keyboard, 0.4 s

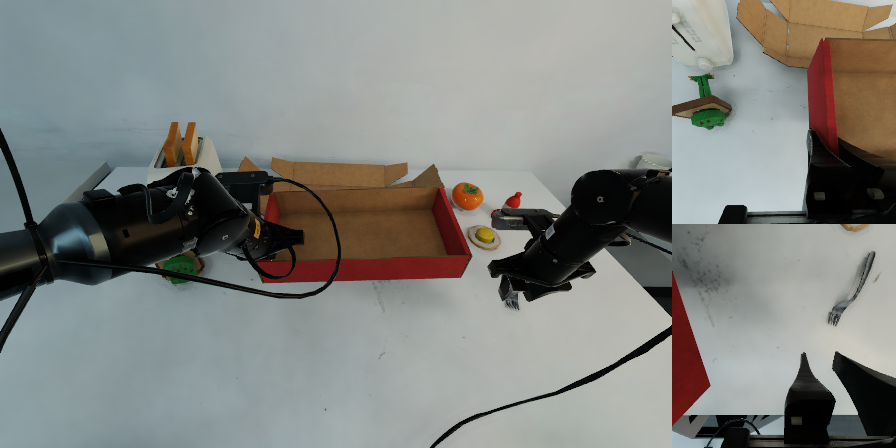R 311 398 270, 0 100 10, 100 0 0, 34. L -109 353 323, 4 83 55, 100 -6 1, 8. Camera 512, 1 68 73, 100 -2 0

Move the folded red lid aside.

R> a1 L> w5 x8
